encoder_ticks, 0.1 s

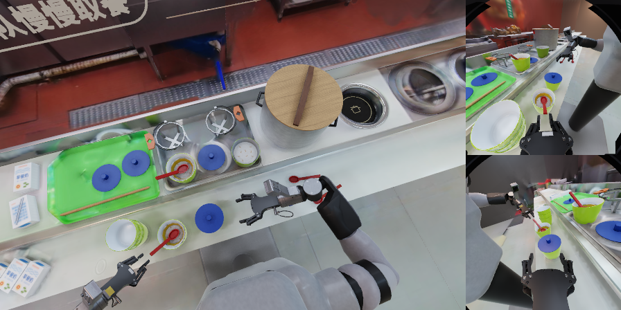R joints -21 37 2 -123 26 29 68, 252 -50 38, 6 95 -30, 95 -15 -28, 70. L joints 75 41 -55 -115 -39 -9 -71, 202 321 22, 44 -75 -50, -87 -50 -1, 24. Camera 187 4 845, 32 -11 -94, -31 -95 0
1813,2465,2073,643,2339,2381,2818,70,2904,2517,1426,738,1602,1940,1240,24

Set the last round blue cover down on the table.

1832,2460,2050,648,2328,2375,2816,70,2904,2517,1426,738,1602,1940,1240,24
